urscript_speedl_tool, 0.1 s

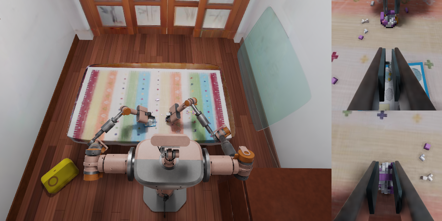R 36 1387 665, -51 86 -5, -9 0 100, 14. L -85 1367 663, 76 65 5, 6 0 -100, 6. Camera 1425, 1 88 47, 100 -2 0

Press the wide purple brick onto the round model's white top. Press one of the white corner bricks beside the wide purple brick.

speedl(in_tool([-0.008, 0.001, 0.001, -0.10, 0.00, 0.03]), a=5) # right
rq_move(225) # right
speedl(in_tool([0.000, 0.000, 0.000, 0.02, 0.02, 0.00]), a=5) # left
rq_move(250) # left
